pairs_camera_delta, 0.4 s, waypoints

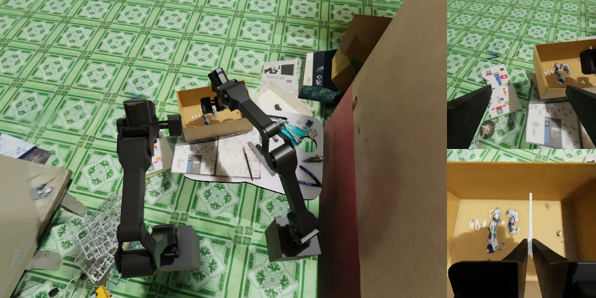R -2 -183 1042, -11 -5 99, 97 -21 10, 3. L -222 -92 814, -7 -39 92, 100 -7 5, 86. Camera 971, -1 -46 -89

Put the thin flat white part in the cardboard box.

R: position x=-14 y=+6 z=+94 rotation rx=+0.1 ry=+0.1 rz=+0.5 grip=-3 | L: position x=+0 y=+0 z=+0 rotation rx=+0.1 ry=+0.0 rz=+0.0
